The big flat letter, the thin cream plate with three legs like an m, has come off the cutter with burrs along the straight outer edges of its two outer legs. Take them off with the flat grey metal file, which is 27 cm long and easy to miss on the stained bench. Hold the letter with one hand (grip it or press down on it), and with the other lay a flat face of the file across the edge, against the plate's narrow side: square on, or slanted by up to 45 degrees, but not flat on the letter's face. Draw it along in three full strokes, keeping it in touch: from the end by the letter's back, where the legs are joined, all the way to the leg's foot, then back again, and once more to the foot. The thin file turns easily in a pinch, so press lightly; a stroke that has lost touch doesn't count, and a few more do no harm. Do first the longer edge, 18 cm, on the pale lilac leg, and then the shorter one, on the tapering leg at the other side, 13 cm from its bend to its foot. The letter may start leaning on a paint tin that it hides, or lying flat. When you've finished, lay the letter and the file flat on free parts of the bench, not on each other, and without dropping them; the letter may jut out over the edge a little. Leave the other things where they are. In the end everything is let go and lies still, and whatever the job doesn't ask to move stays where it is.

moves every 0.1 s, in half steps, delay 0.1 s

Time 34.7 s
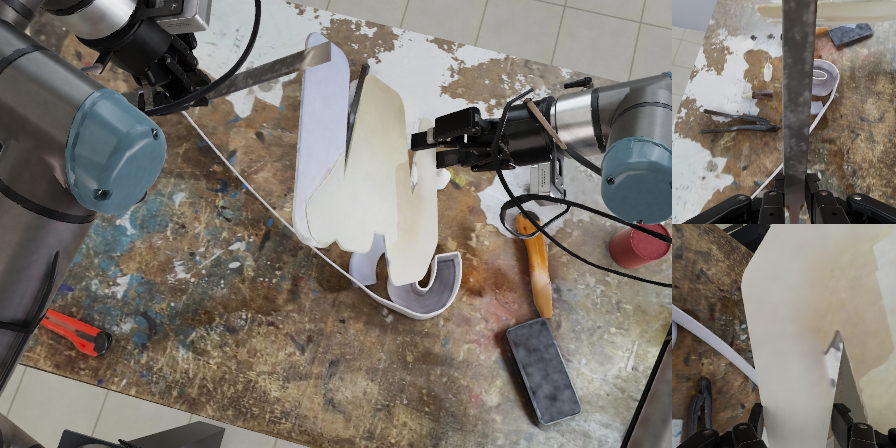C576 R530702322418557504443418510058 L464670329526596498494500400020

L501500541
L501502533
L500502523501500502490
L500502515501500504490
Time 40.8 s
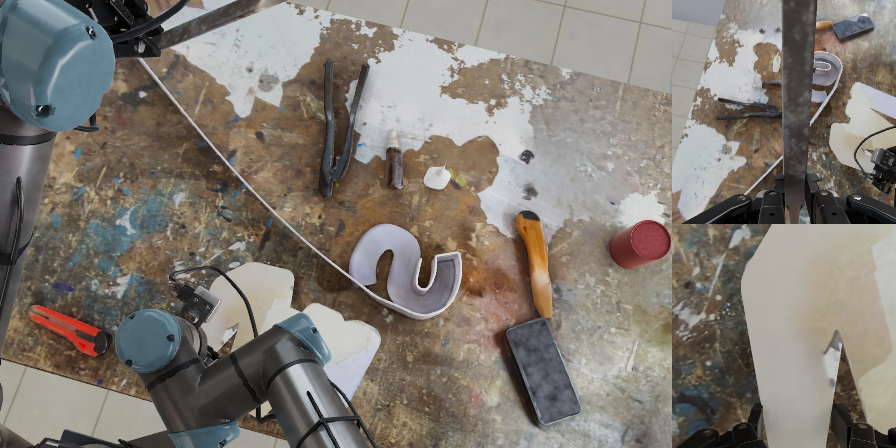C576 R445778261500600501584500446058 L454656336524597498494500400020

R502554499
R500554500
R500552500
R500542500
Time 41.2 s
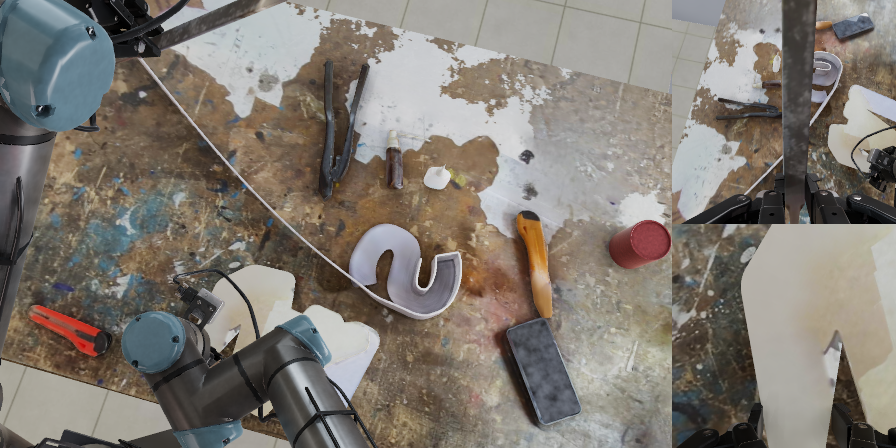C576 R445784261500600501584500446058 L454656336524597498494500400020

R502540499
R502538499
R502534499
R502530499
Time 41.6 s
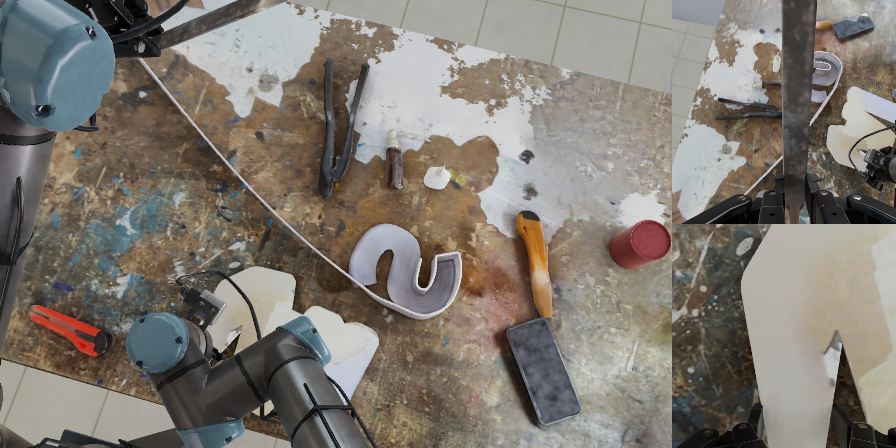C576 R445788261500600501584500446058 L454656336524597498494500400020

R502526499
R502522499
R502520499
R500516500
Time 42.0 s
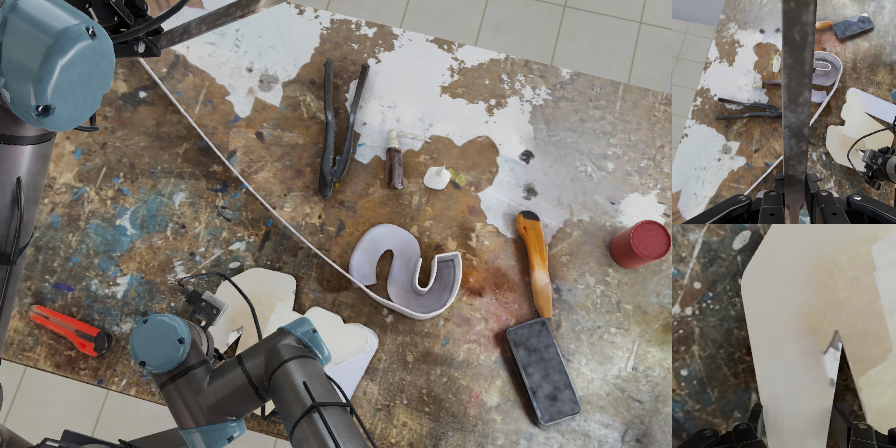C576 R445791261500600501584500446058 L454656336524597498494500400020

R500514500
R500512500
R502510499
R502508499498500501514
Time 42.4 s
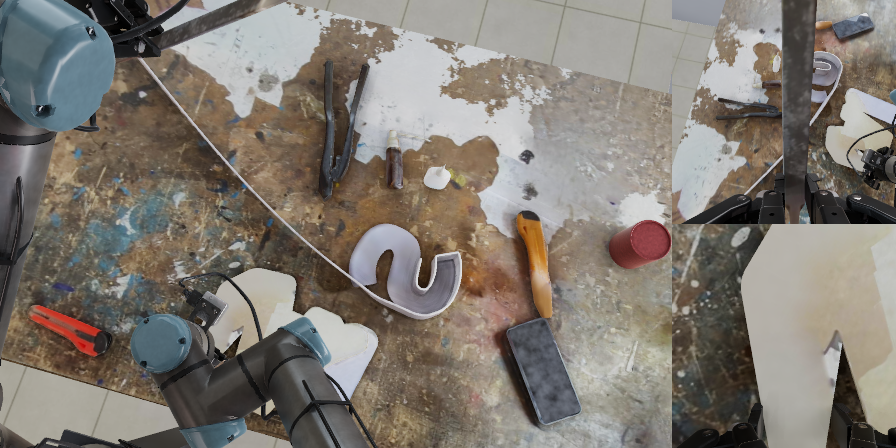C576 R445792261500600501584500446058 L454656336524597498494500400020

R502506499498500501511
R502504499498500501511
R502504499498500501511
R502504499498500501511
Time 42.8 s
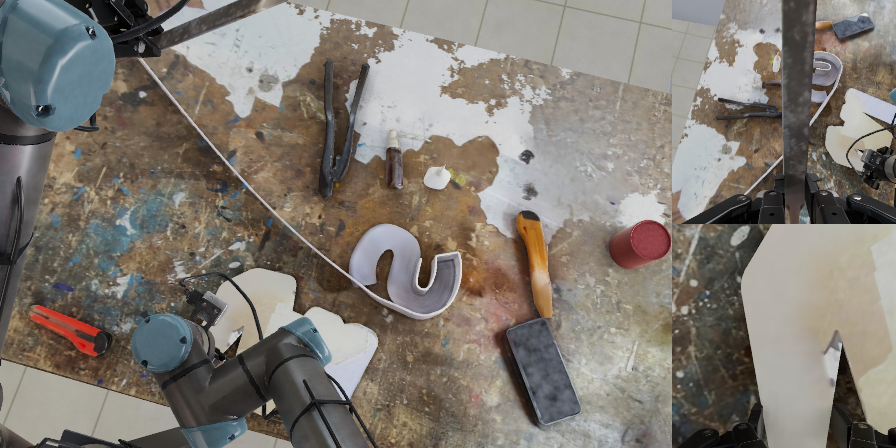C576 R445793261500600500584500446065 L454656336524597498494500400020

R499504498
R499490498
R499478498
R500460500500500500518
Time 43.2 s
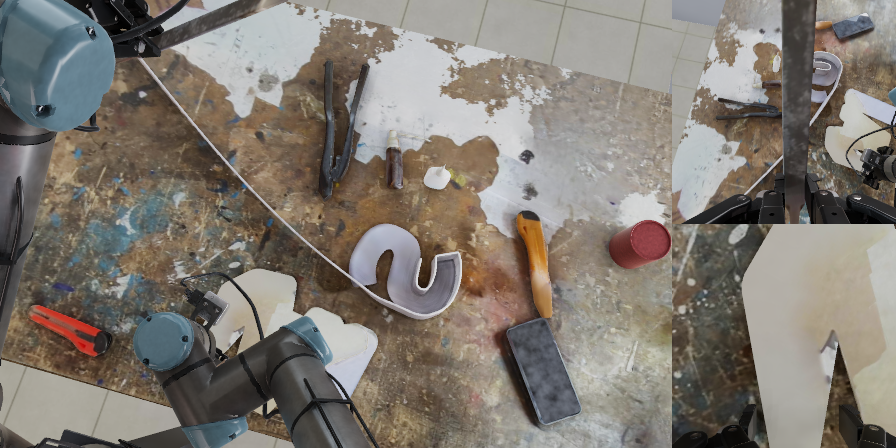C576 R445793261500600499584500446069 L454656336524597498494500400020

R499444502502500499518
R499452502502500499518
R499462502502500499518
R499476502502500499510
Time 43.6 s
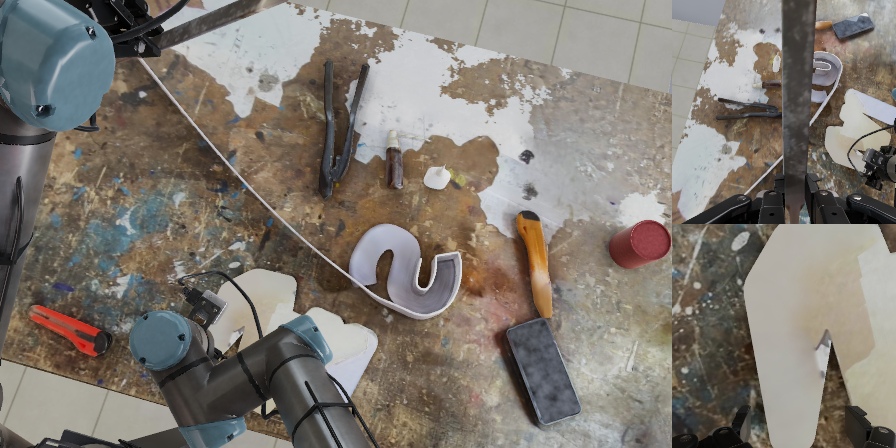C576 R445789261500600499584499446083 L454656336524597498494500400020

R499484502
R499490502
R497492503
R497494503
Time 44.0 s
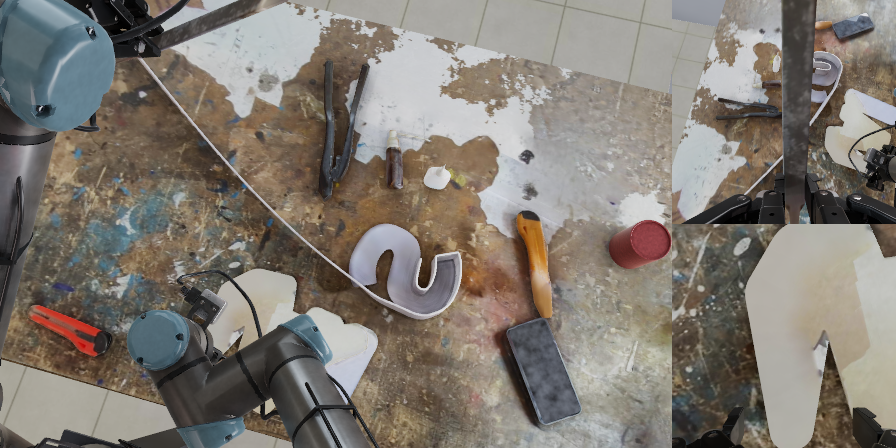C576 R445787261500600499584499446087 L454656336524597498494500400020

R498496501
hold
hold
hold
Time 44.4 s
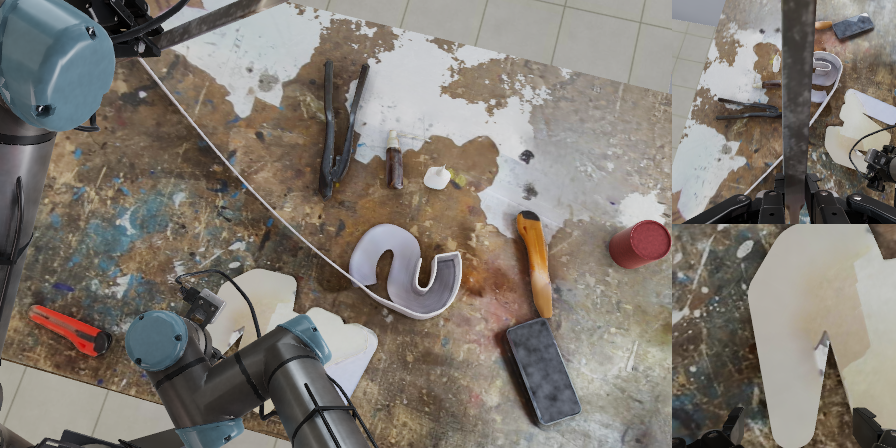C576 R445786261500600500584500446087 L454656336524597498494500400020

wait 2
R515498496
R557492480
R614486455500496500500
R670486425
R712492390500492500500
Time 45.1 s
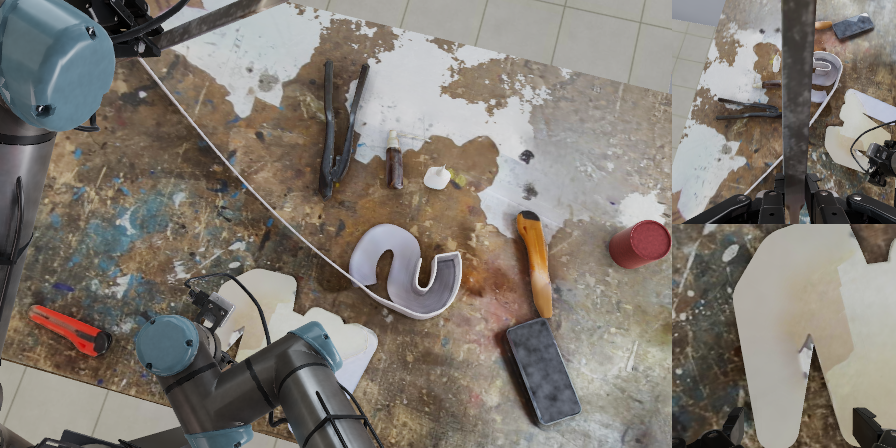C576 R451785259500600500584500446087 L454656336524597498494500400020

R729504360500492500500
R677508383500492500500
R662518373500494500500
R634526379500494500500
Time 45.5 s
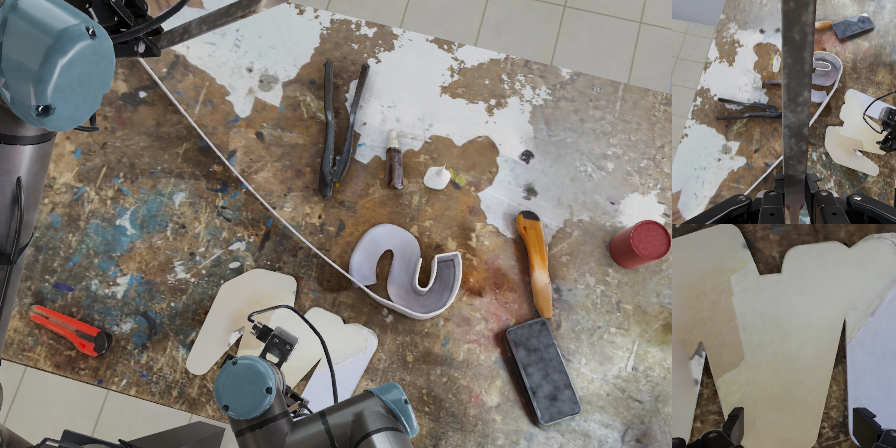C576 R478785243500600500586500449087 L454656336524597498494500400020

R607526395
R574520423
R545514452
R524508475
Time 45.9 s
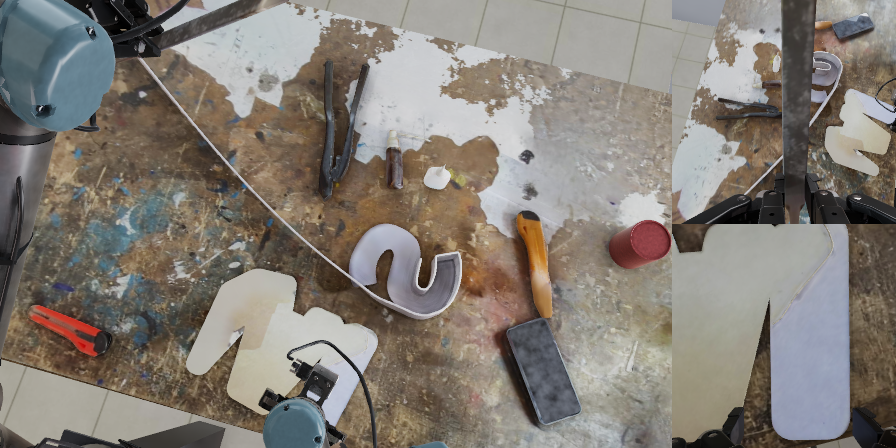C576 R489787233500600500587500451087 L454656336524597498494500400020

R511504488
R505502495
hold
hold
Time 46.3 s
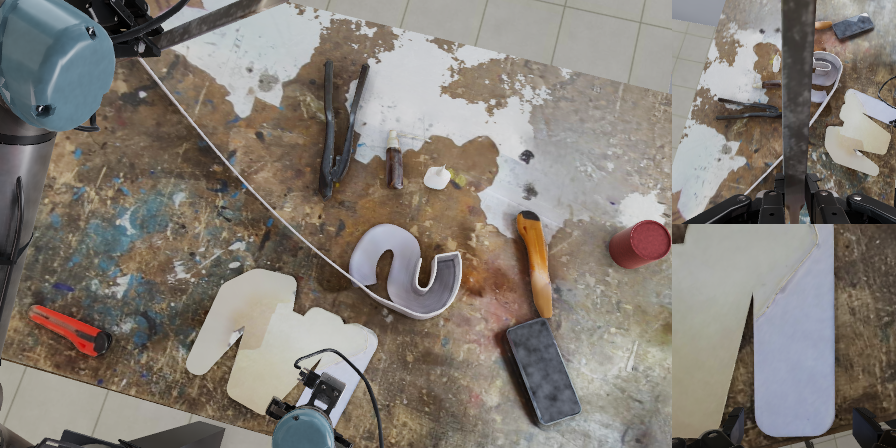C576 R491788230500600500587500451087 L454656336524597498494500400020

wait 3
R501506502
R501512504
R501516504
R501520502
R501522502
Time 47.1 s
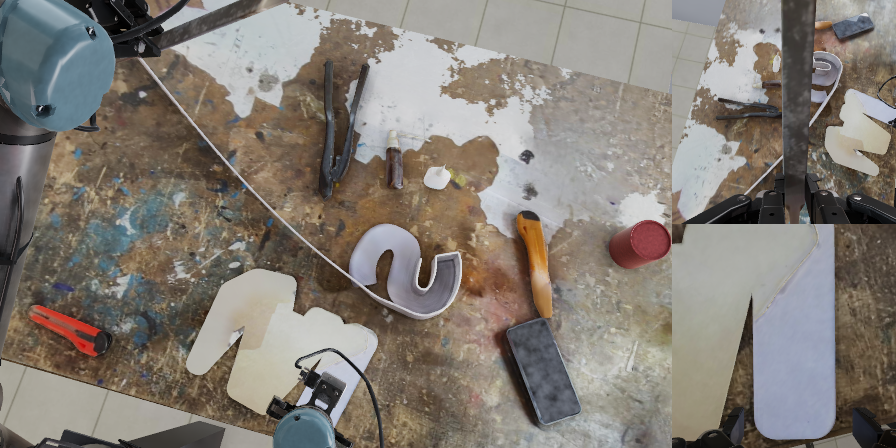C576 R492789231500600500587500451087 L454656336524597498494500400020

R501522502
R501520502
R500516500
R500514500
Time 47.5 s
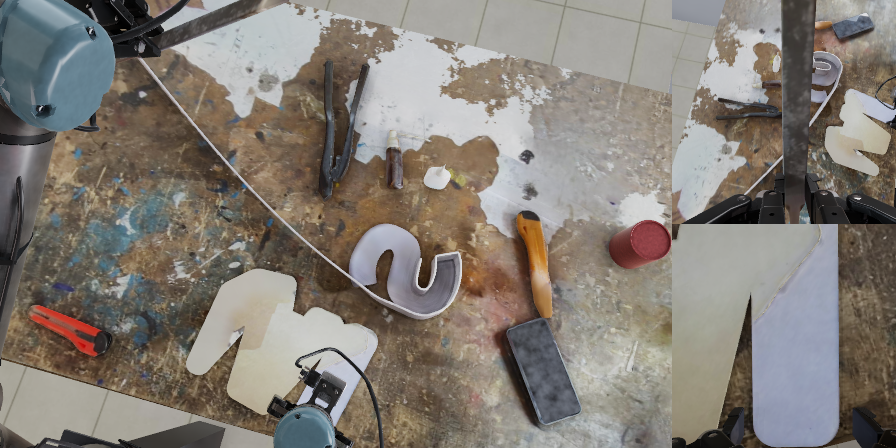C576 R492791231500600500587500451087 L454656336524597498494500400020

R500512500
R500512500
R500512500
R500512500
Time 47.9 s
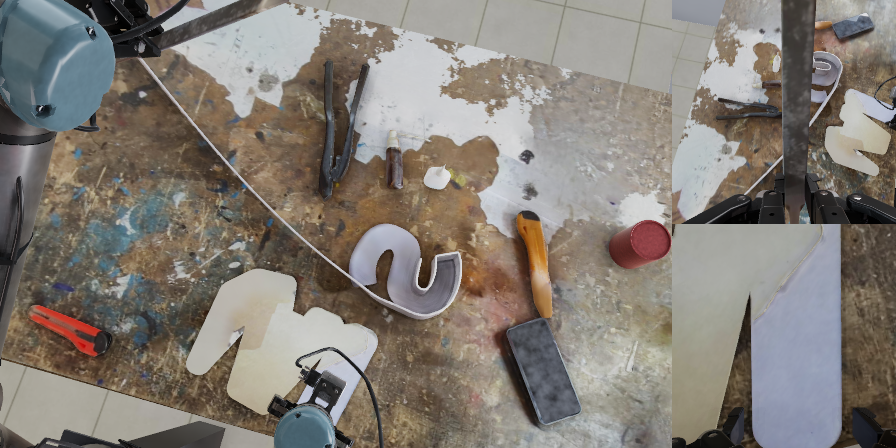C576 R492793231500600500587500451087 L454656336524597498494500400020

R499512498
R499510498
R499510498
R499510498
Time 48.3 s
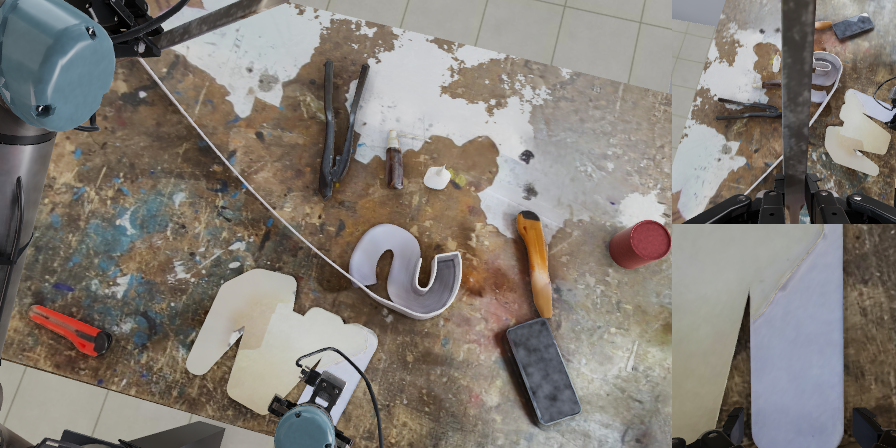C576 R492794231500600500587500451087 L454656336524597498494500400020

R499510498
R499510498
R500510500
R500510500
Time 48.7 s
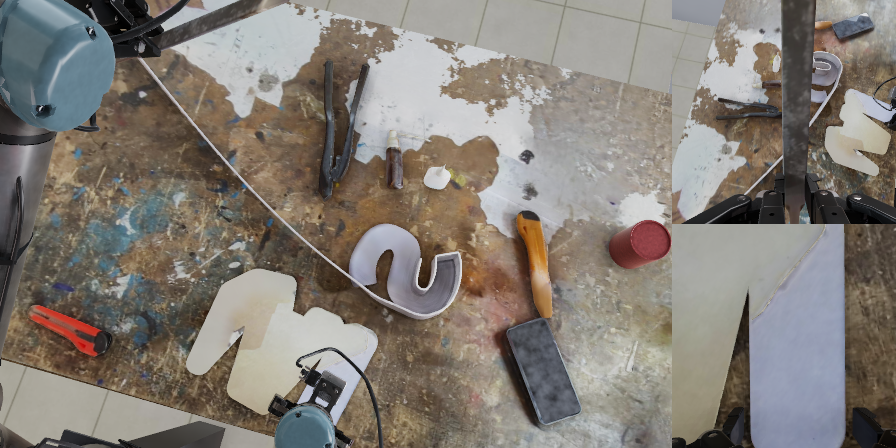C576 R492795231500600500587500451087 L454656336524597498494500400020

R500508500
R499508498
R499508498
R499506498
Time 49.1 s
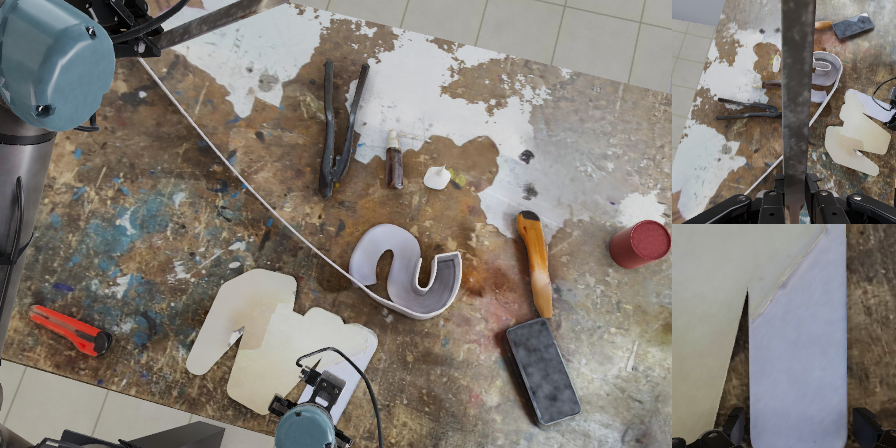C576 R492796231500600500587500451087 L454656336524597498494500400020

R499506498
R499504498
hold
hold
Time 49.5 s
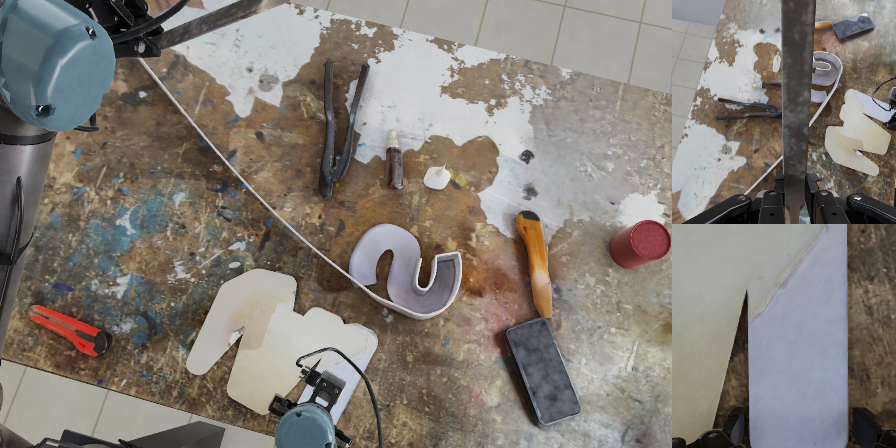C576 R492796231500600500587500451087 L454656336524597498494500400020

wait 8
R500500500
R500502500
hold
hold
hold
hold
hold
hold
R500502500
hold
hold
hold
hold
hold
hold
R500502500
hold
hold
hold
hold
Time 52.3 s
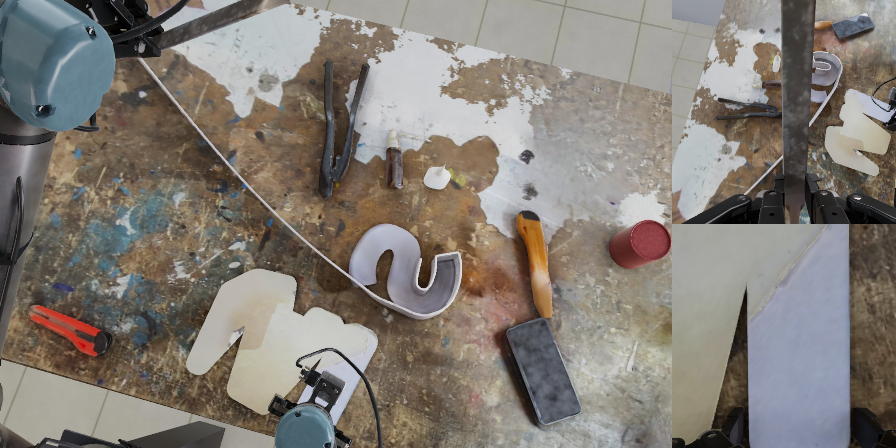C576 R491797231500600500587500451088 L454656336524597498494500400020

R502496499
R502490499
R502492499
R502492499
R501494502
R501494502
R499496502500498500460
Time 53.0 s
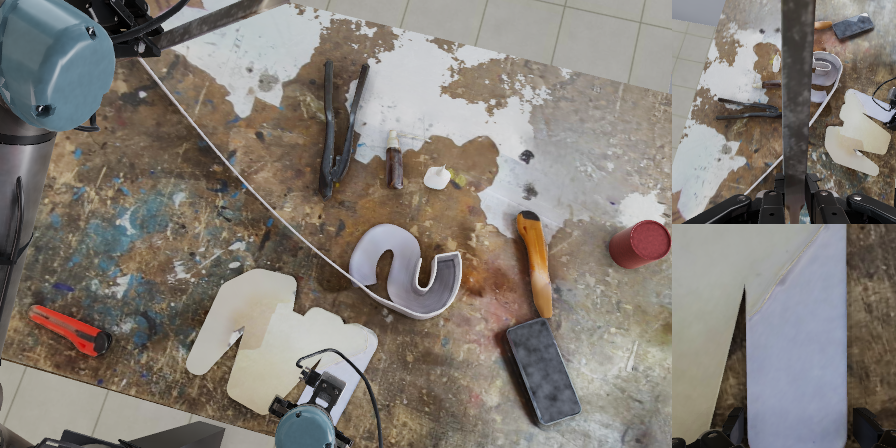C576 R492796231500600500587500451087 L454656336524597498494500400020

R499496502500498500460
R499498502500500500460
hold
R500500500500500500460
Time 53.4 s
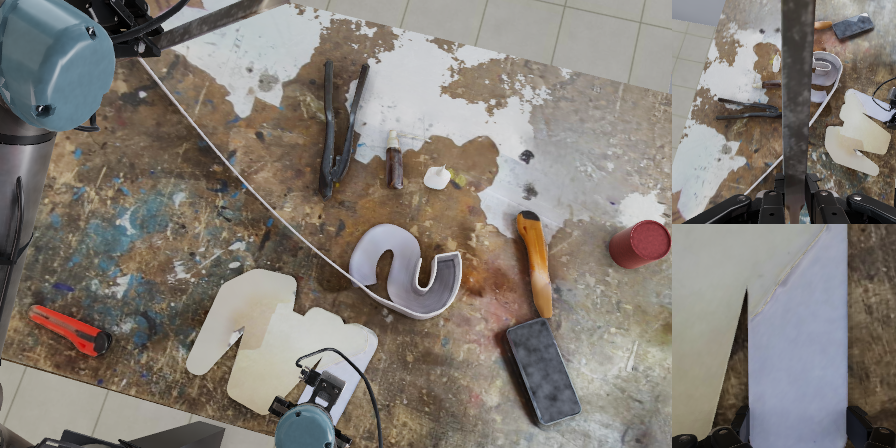C576 R492796231500600500587500451078 L454656336524597498494500400020

R500500500500500500460
R500486500500500500460
R500472500
R499444502504500507490
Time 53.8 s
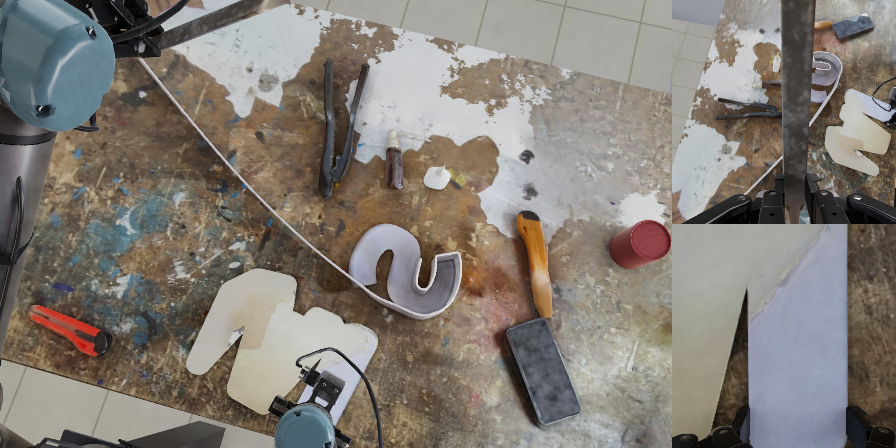C576 R492796231500600500587500451078 L454656336524597498494500400020

R499418504506500513490
R496390509511500526490
R495370512517500537490
R495356518519500545490
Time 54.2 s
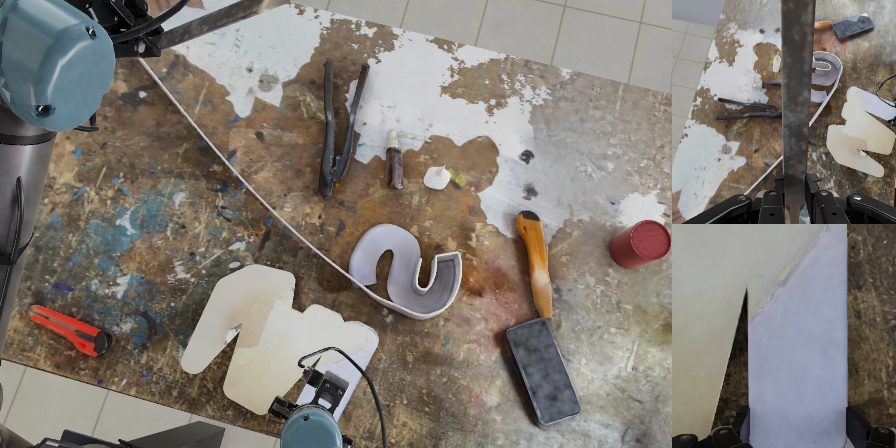C576 R491785232493600503587507451078 L454656336524597498494500400020

R492348523522502550490
R492346531524502554490
R491344540525502553490
R489346549526502555490
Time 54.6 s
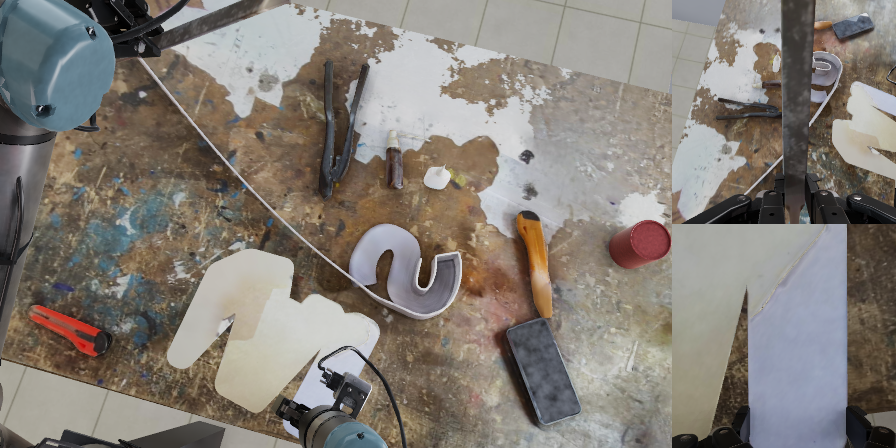C576 R490769234475596510584527452078 L454656336524597498494500400020

R487346558526502555490
R486350566526502555490
R486354575526502555490
R485360585526502555490
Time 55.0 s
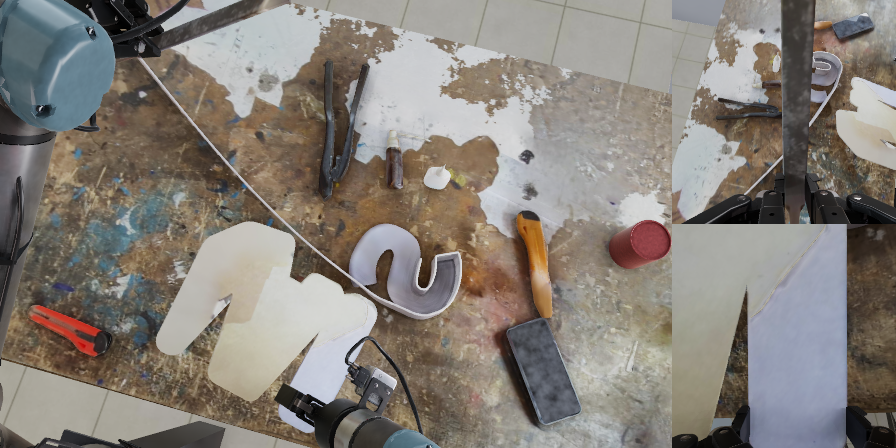C576 R489751241454586520574550455078 L454656336524597498494500400020

R483364594525502553490
R484378598523502552490
R485390600522502548490
R487414587518500541490
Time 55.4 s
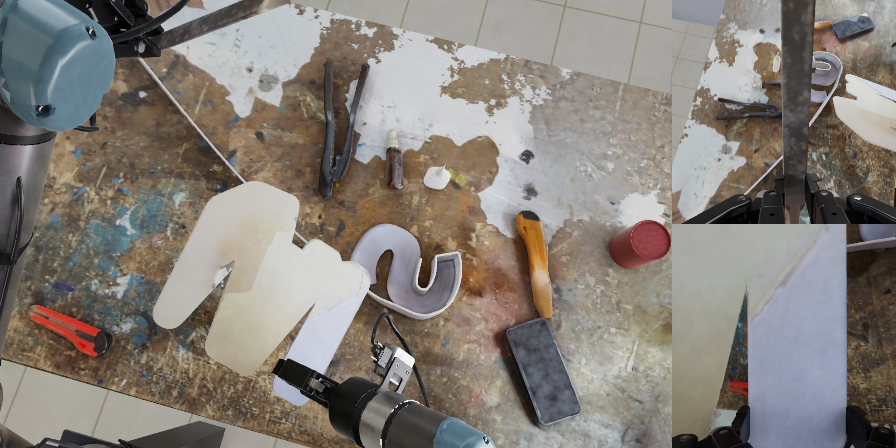C576 R486734251436572528561569461078 L454656336524597498494500400020

R490432574516500533490
R494456552510500522490
R497474534506500513490
R499486519504500507490
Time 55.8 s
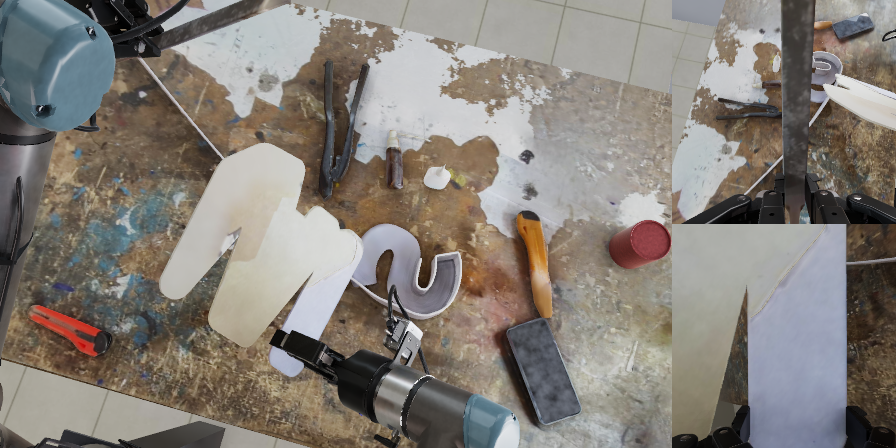C576 R485725261426559533549580466078 L454656336524597498494500400020

R501494510
R500498506
hold
hold
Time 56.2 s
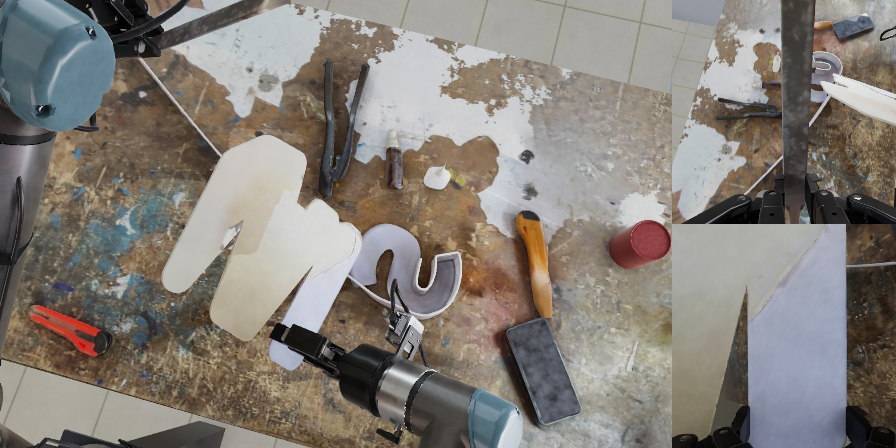C576 R485724262425557533548581467078 L454656336524597498494500400020

hold
hold
hold
hold
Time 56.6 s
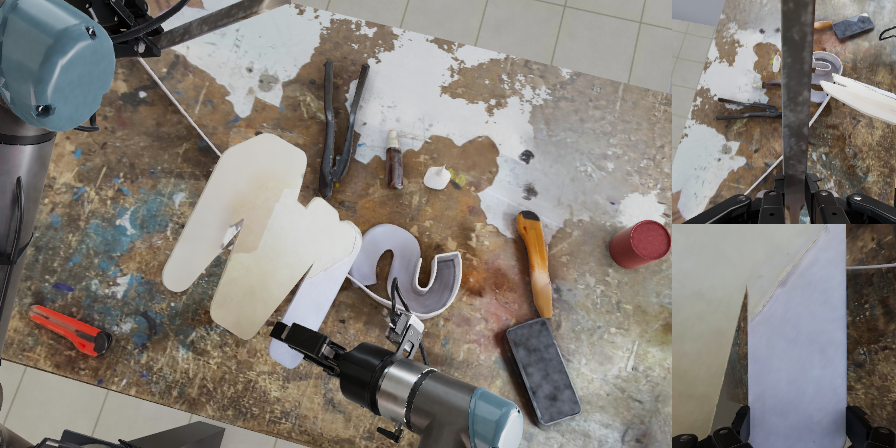C576 R485724262425557534548582467078 L454656336524597498494500400020

L498506501500502500490
L493524498499508498490
L484552494499518498490
L471584485499528496490
L457616475499536496490
L448642463501544496490
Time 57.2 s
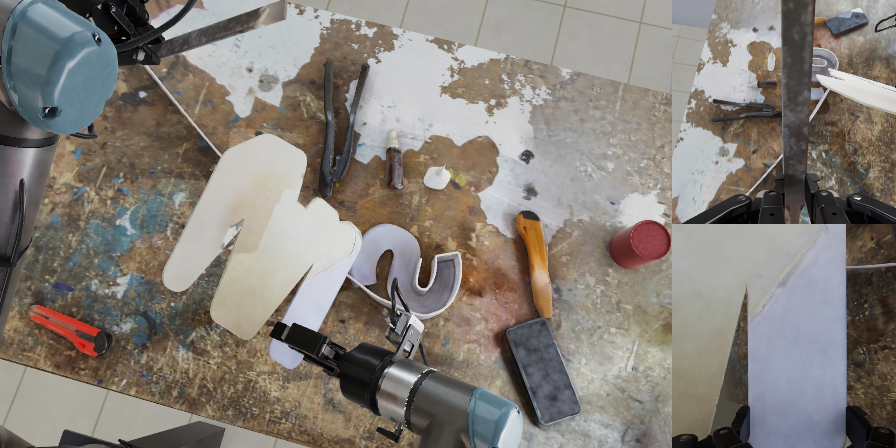C576 R485724262425557534548582467078 L452662336524597496488499401020

L441658452500546494490
L439662445500546494490
L442648444500540494490
L455618450501530496490
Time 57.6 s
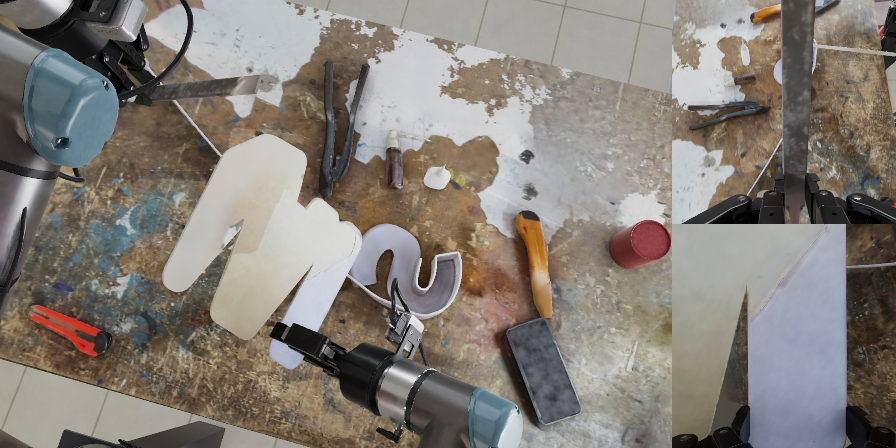C576 R485724262425557534548581467078 L445679331525597492469500405020

L469580465501520496490
L481548478501512498490
L490524488499506498490
L494510493
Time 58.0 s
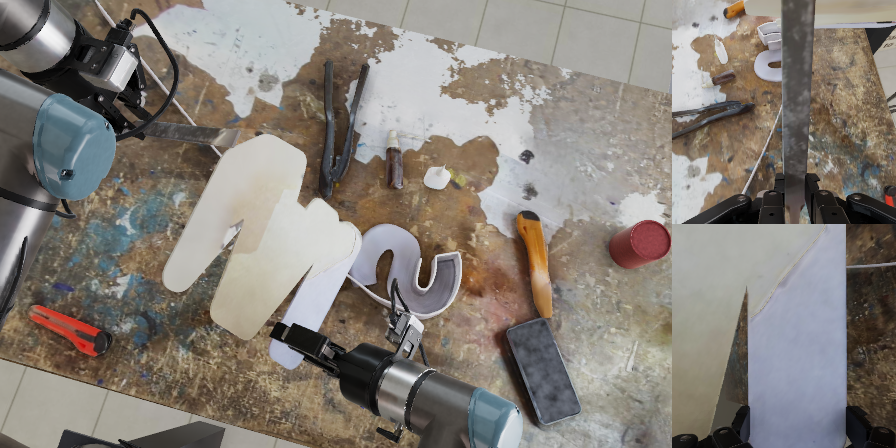C576 R485724262425557534548581467078 L441691326525596489460501409020

L497504497
hold
hold
hold
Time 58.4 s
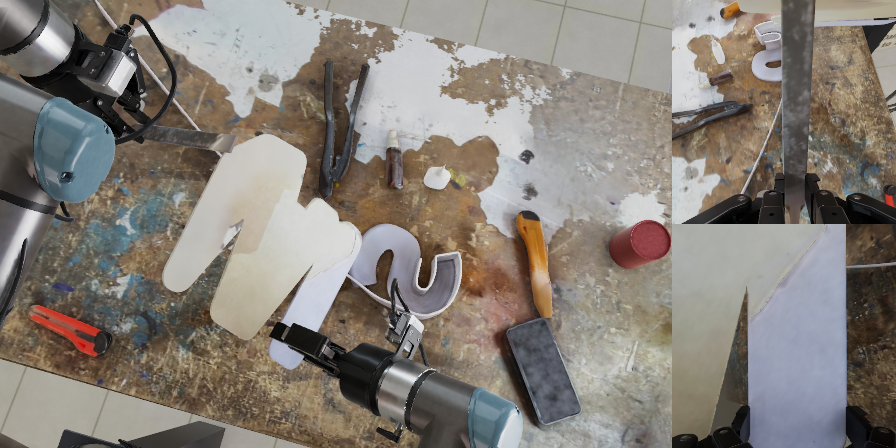C576 R485724262425557534548581467078 L441692326526596489459500409020

hold
L502500499
L506504498
L505506496
L507508496
L510510497
L510510497
L510510497
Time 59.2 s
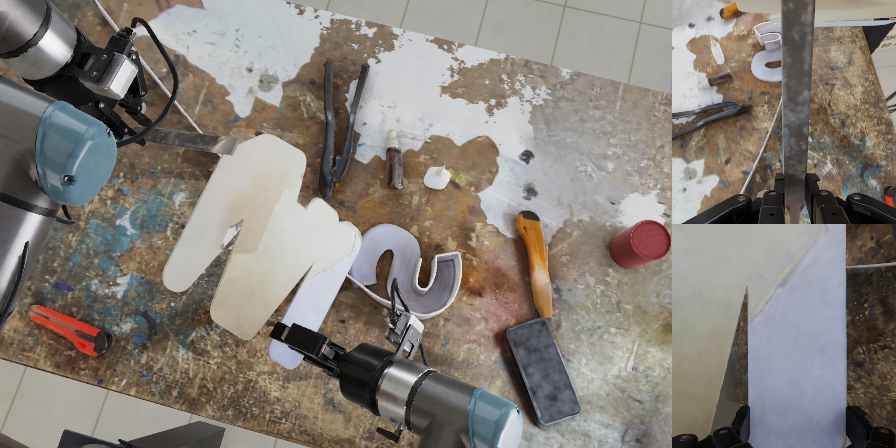C576 R485724262425557534548581467078 L441693325526596489459500409020

L508510498
L508510498
L508510498
L508510498
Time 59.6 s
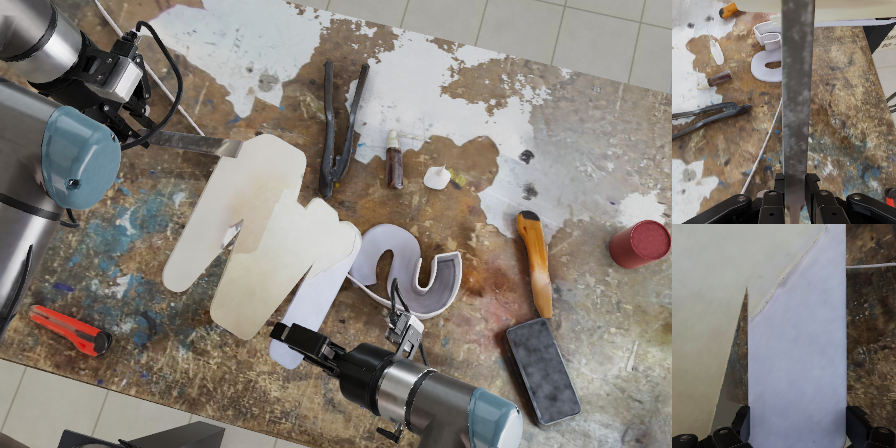C576 R485724262425557534548581467078 L442694325526596489459500409020

L508510498
L508508498
L508508498
L500500500
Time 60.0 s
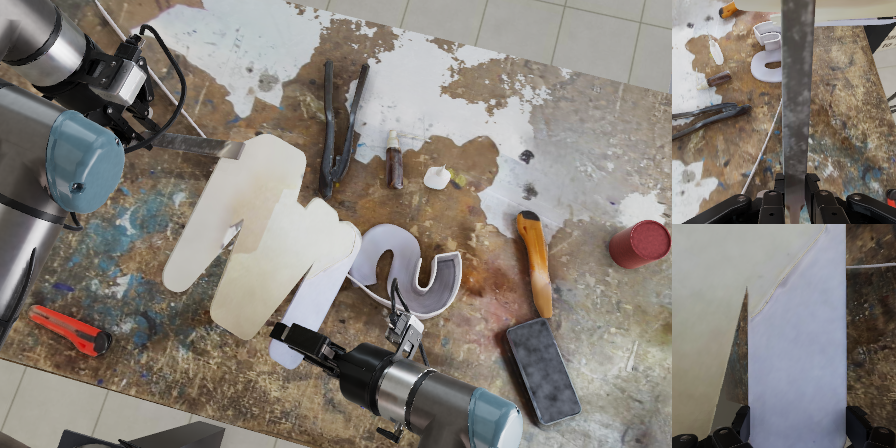C576 R485724262425557534548581467078 L443695325526596489459500409020

L500500500
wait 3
L500498500501500504490
L500498500504500505490
L500498500504500507490
L499500496504500507490
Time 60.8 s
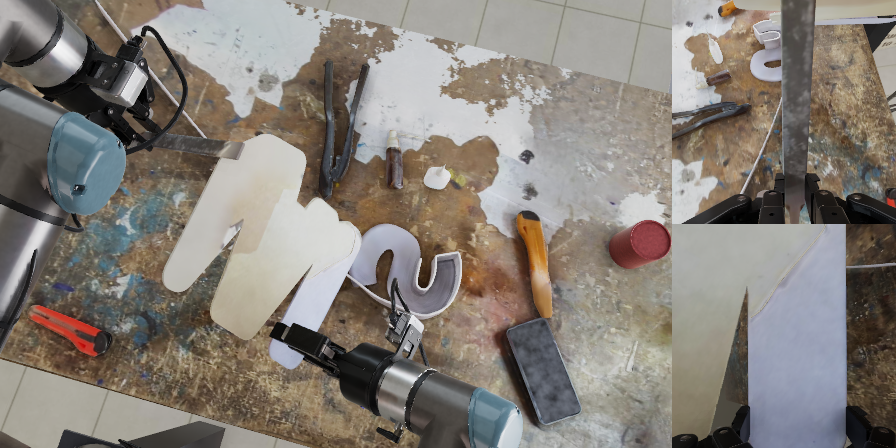C576 R485724262425557534548581467078 L443695325524596489459500409020

L498500494
L493500483
L490502472
L486502465501500504490
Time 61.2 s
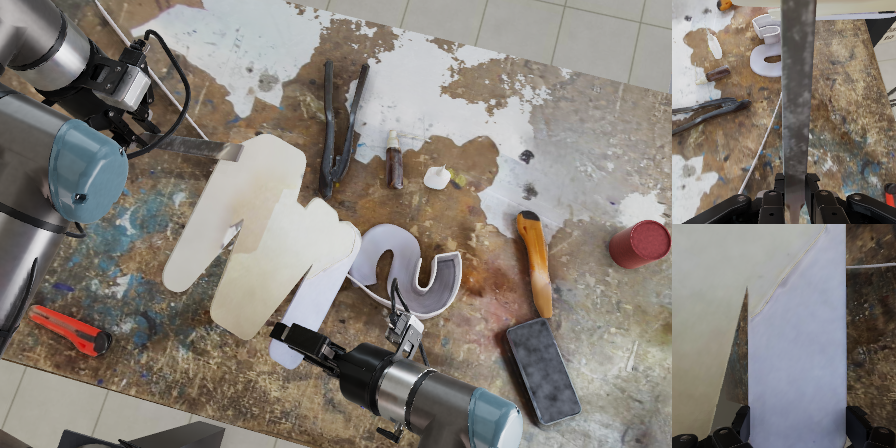C576 R485724262425557534548581467078 L442695324522597491459501409020

L484502459
L482502457
L481502455
L485504463
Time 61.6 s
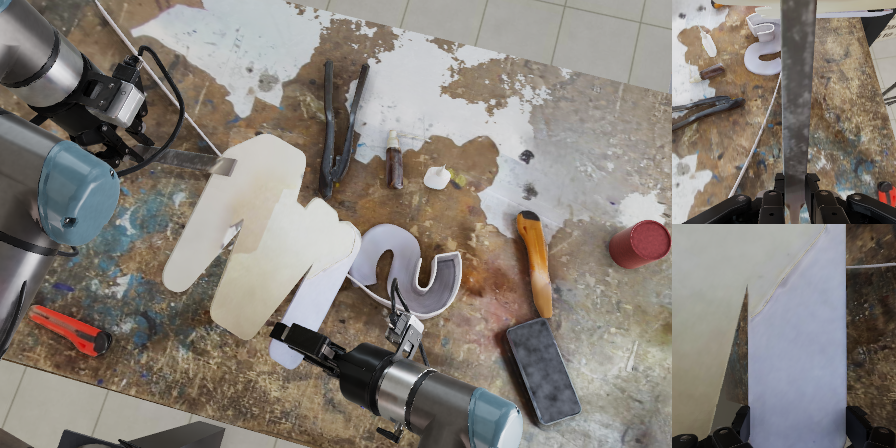C576 R485724262425557534548581467078 L440695319521597491459501409020

L485504461501500504490
L485504461
L482502459
L481502455
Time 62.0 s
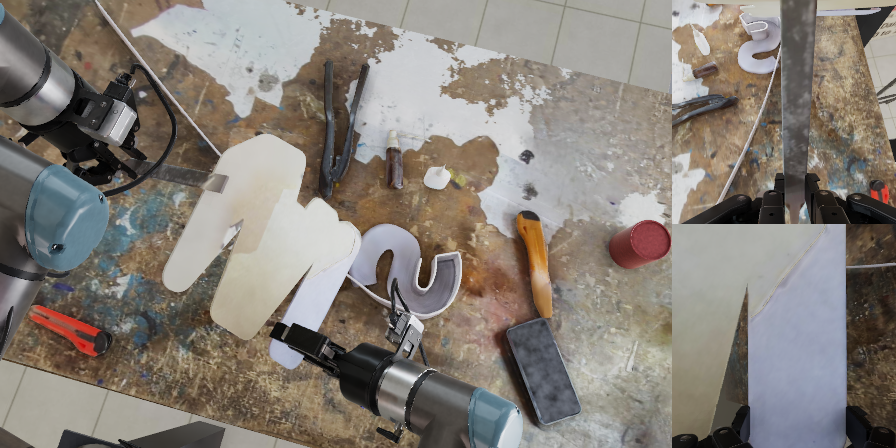C576 R485724262425557534548581467078 L438695314520598492459501409020

L481502455501500504490
L481502454
L485504463
L485504461
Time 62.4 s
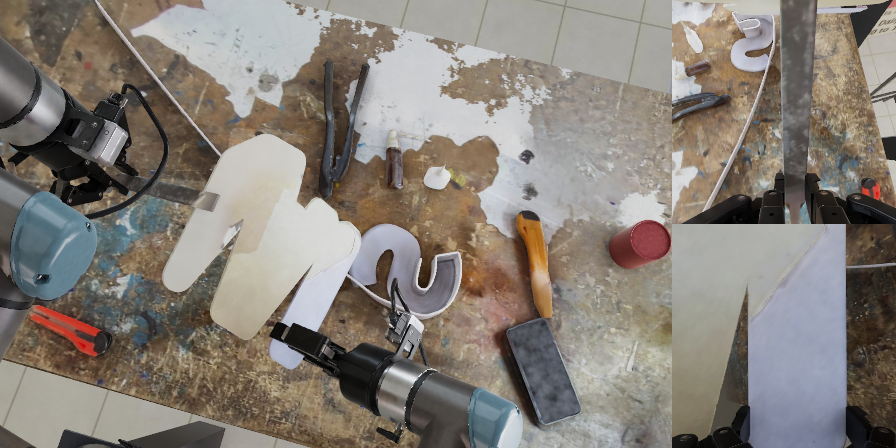C576 R485724262425557534548581467078 L436695309519598492459501409020

L485504461501500504490
L482502459
L482502457
L481502455
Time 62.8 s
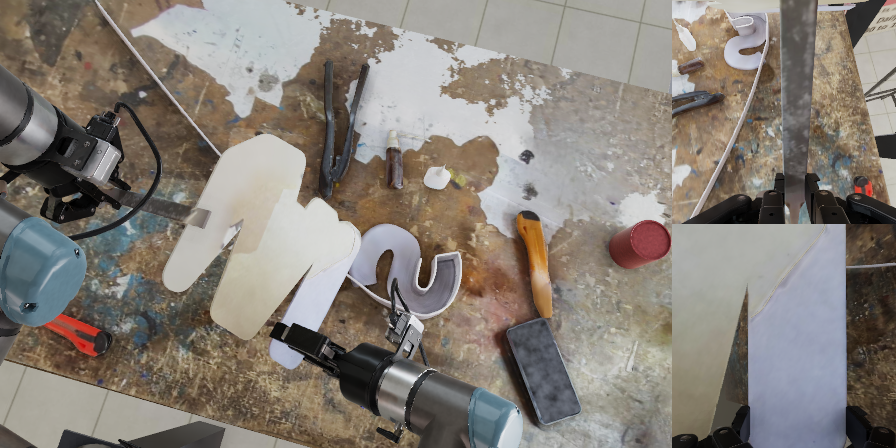C576 R485724262425557534548581467078 L434695305518598493460501409020

L481502454501500504490
L485504463
L485504461
L483504461
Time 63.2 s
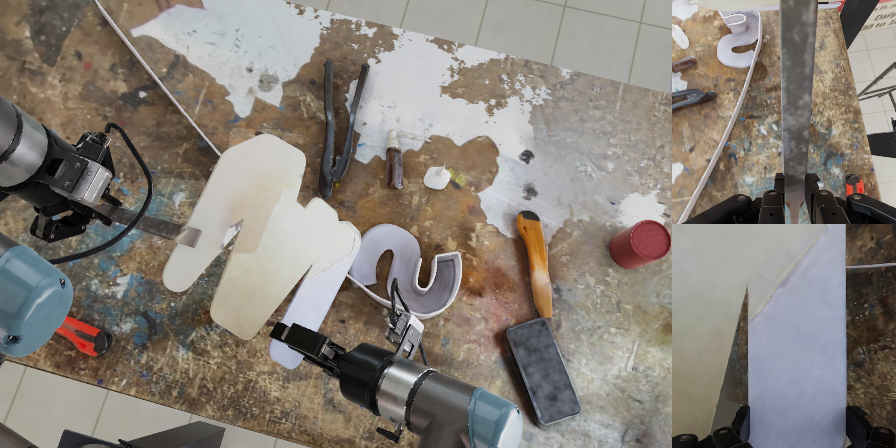C576 R485724262425557534548581467078 L431695300517598493460501409020

L482504459501500504490
L482502457
L481502455
L481502455
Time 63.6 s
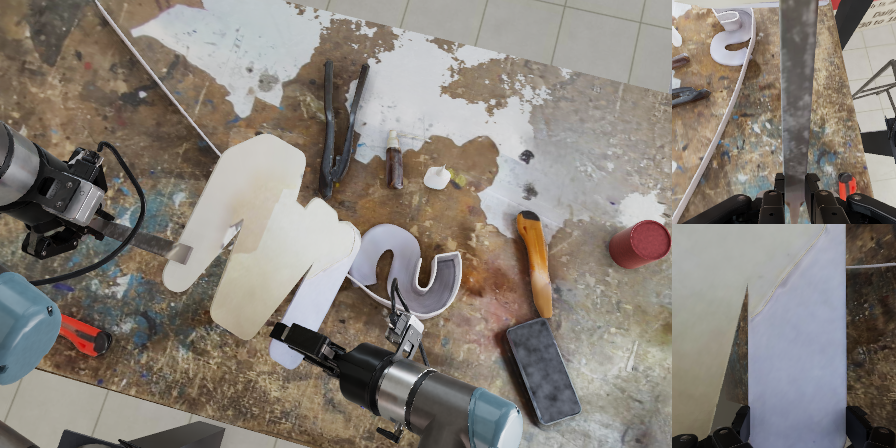C576 R485724262425557534548581467078 L429695295516599494460501409020

L485502463
L487504470501500504490
L491504476
L496504487
